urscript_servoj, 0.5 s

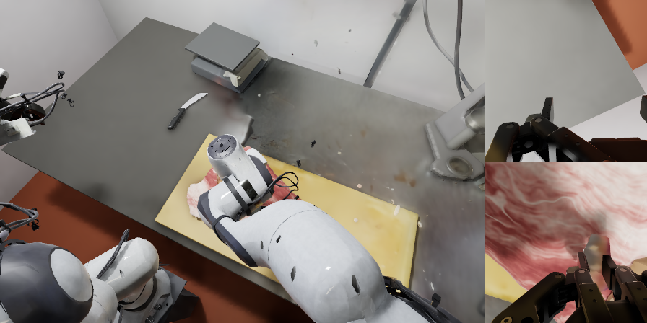R joints 14 7 31 -130 -20 133 39, 394 83 168, 11 -14 -98, -30 94 -17, 20. L joints 59 -29 4 -138 0 129 5, 220 689 399, 17 29 -94, -82 57 3, 88. Camera 101 -40 988, 43 21 -88, 44 -90 0
servoj([0.2429, 0.1265, 0.5416, -2.2670, -0.3551, 2.3193, 0.6840]) # right
rq_move(197) # right
servoj([1.0308, -0.5090, 0.0668, -2.4061, 0.0065, 2.2453, 0.0924]) # left
rq_move(0) # left

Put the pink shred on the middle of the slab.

servoj([0.5231, 0.4165, 0.5493, -1.8869, -0.4954, 2.0505, 1.2385]) # right
rq_move(254) # right
